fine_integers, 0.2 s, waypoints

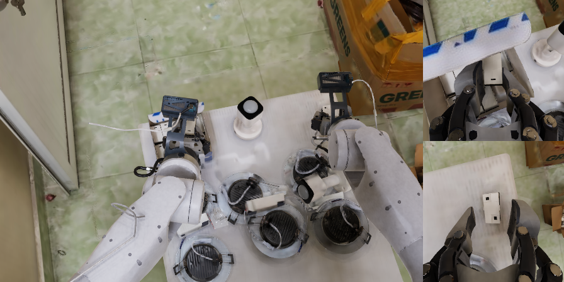R 582 -303 34, 64 -8 -76, -13 -99 -1, 45. L 567 15 101, 78 -20 -60, -25 -97 -1, 23. Camera 130 34 1128, 37 -5 -93, -15 -99 0
58163,-30322,3412,29093,-1871,10629,4481,56681,1492,10080,26908,-3464,13555,2268

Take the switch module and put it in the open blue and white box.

58232,-30357,2789,29116,-1832,10570,4085,56809,1682,9741,26941,-3344,13523,1003
